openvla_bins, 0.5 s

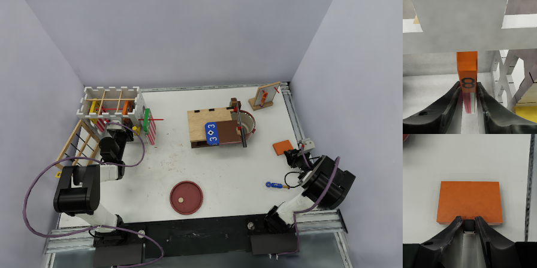R 414 85 1048, -28 -64 72, 96 -26 14, 12. L -333 -46 999, 5 -86 51, 100 4 -4, 14. Camera 995, -1 -49 -87

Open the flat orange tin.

128 128 128 128 128 128 12 128 128 128 128 128 128 0
